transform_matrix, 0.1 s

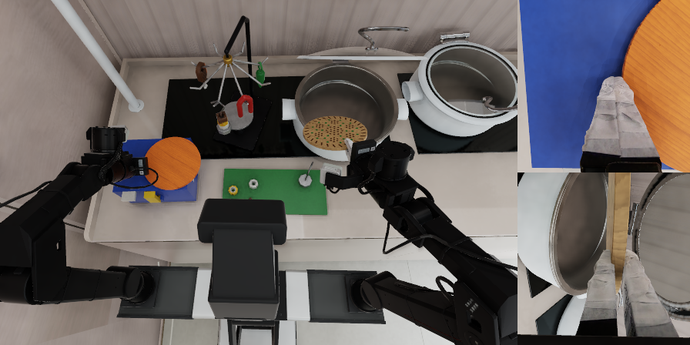R 325 -228 242, 84 24 -50, 49 10 87, 9. L 311 326 139, 51 3 -86, 6 -100 0, 0. Camera 9 -31 844, 37 2 -93, 3 -100 -1
right matrix: -0.253 0.488 0.835 0.325 0.967 0.098 0.236 -0.228 0.033 0.867 -0.497 0.242; gripper: 0.009
left matrix: 0.861 0.064 0.505 0.311 0.057 -0.998 0.029 0.326 0.506 0.004 -0.863 0.139; gripper: 0.000

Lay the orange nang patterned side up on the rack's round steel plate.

right matrix: -0.181 0.502 0.846 0.343 0.983 0.073 0.167 -0.243 0.022 0.862 -0.507 0.248; gripper: 0.000
left matrix: 0.860 0.059 0.507 0.311 0.054 -0.998 0.024 0.324 0.508 0.007 -0.862 0.143
